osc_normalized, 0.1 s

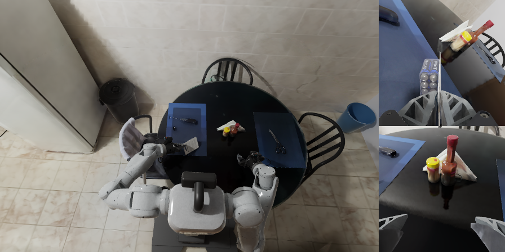R 356 -304 156, 77 21 -61, 27 -96 1, 79. L 431 78 81, 43 -80 -42, -51 -60 61, 1. Camera -143 28 1320, 51 2 -86, 5 -100 1

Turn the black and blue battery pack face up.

[0.000, 0.000, 0.000, 0.000, 0.000, 0.000, -1.00, -0.009, -0.003, 0.008, 0.044, -0.091, -0.048, 0.99]
